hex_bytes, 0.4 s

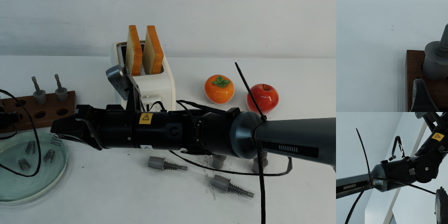R -163 332 316, -97 17 16, 22 89 39, 15. L -418 473 501, -26 40 88, 96 0 28, 35. Camera 507, 1 68 73, 100 -2 0

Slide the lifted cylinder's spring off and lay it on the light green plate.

800800800800800800E5D80490956E7907D5838A75
